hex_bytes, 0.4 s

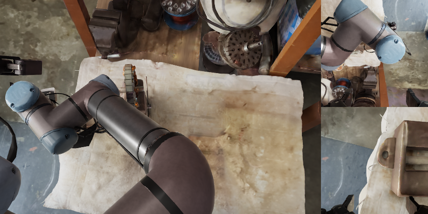R -302 989 317, 9 100 0, 99 -9 12, 87. L -298 572 335, 7 86 50, -99 2 11, 88. Camera 1010, 0 92 39, 100 0 0

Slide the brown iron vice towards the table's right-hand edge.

7D27F17767EA80388200F800800800800800800000
